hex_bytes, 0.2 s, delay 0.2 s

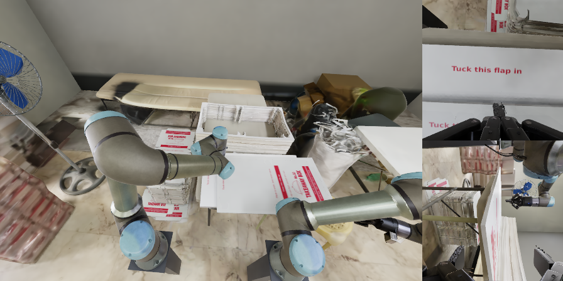R 758 866 309, -90 11 43, -10 -99 6, 88. L 52 837 554, 0 100 0, 1 0 100, 0. Camera 912, 1 72 69, 100 -2 0

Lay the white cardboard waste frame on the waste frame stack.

8157E77FA7DF7EA7F8000800800800800800800FFF
